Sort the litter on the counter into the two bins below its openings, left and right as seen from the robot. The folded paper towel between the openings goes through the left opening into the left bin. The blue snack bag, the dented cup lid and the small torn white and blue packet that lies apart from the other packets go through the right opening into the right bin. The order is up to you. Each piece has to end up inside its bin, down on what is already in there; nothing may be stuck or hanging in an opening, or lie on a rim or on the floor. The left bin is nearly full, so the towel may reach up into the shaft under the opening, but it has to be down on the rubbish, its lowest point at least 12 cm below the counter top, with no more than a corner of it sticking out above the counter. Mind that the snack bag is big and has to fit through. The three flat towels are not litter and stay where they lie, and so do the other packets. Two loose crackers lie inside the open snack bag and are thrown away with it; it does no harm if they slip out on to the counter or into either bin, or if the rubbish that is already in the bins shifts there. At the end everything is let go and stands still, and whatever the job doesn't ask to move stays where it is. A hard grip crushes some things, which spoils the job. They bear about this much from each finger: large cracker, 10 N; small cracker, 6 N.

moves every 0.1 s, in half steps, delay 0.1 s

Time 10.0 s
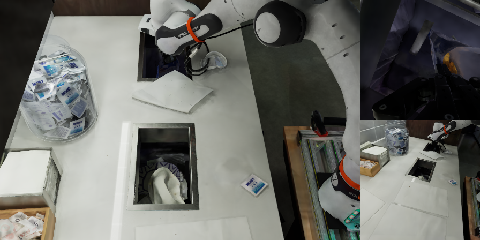C550 R485745526499598520544519412004e566632439

hold
hold
hold
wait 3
R501498498501500498540
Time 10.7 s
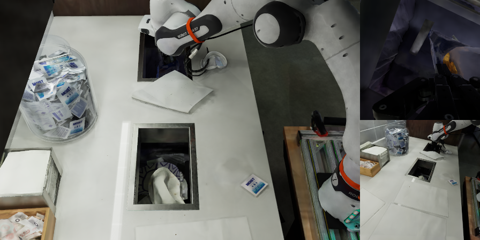C550 R485745526499598520544519412004e566633440

R503498499501500498540
R503498499501500498540
R504496500501502498540
R505468496498500499540
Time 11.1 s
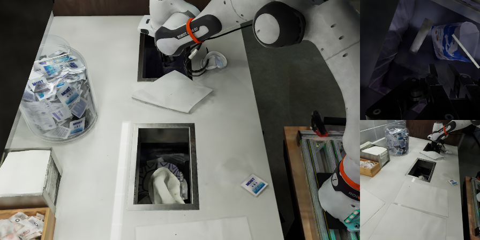C550 R485745526499598520545518412027e566632439

R504440490498498499540
R505390482497494498535
R505352470494490498526
R508326453489488498517
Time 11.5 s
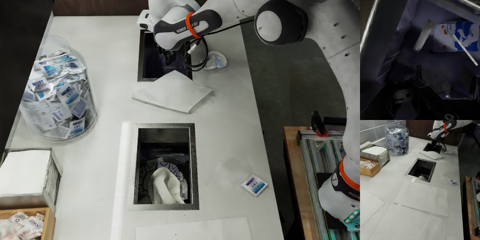C550 R484737526500598520546518413061e567629438

R515318439488486497509
R527340406486482496500
R535368378485480498500
R544420341485476498500
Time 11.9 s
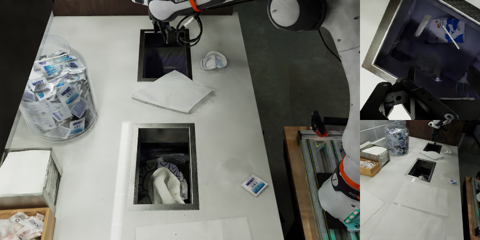C550 R483711519499599515552514415074e571615433

R554462318484474495500
R562492305484474495500
R567504301486474496500
R564520313489474498500
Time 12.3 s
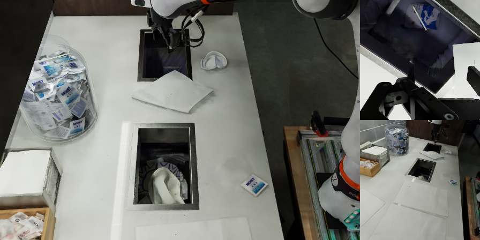C550 R486703495500600506562504422074e577600424

R564534325493476500500
R556566363496482502500
R548594398498486503500
R536598443501492503500
